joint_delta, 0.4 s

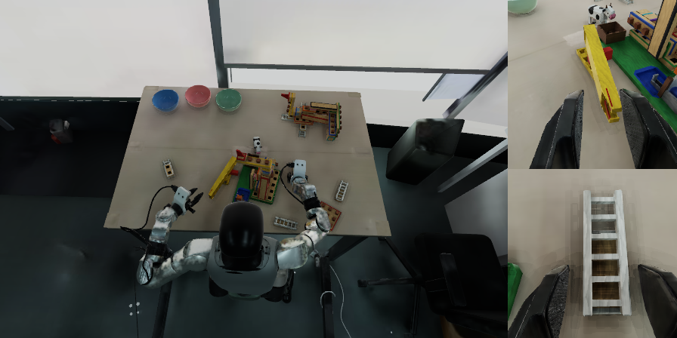R joints -47 -42 29 23 72 43 -26, 412 -205 21, 71 -3 -71, -5 -100 0, 52. L joints 23 56 29 -31 -52 24 -30, 256 198 133, 79 -54 -30, -57 -82 1, 27. Camera -180 -18 1139, 48 0 -88, 4 -100 2

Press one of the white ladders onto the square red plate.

R492504509515489496510458 L500500500500500500500501
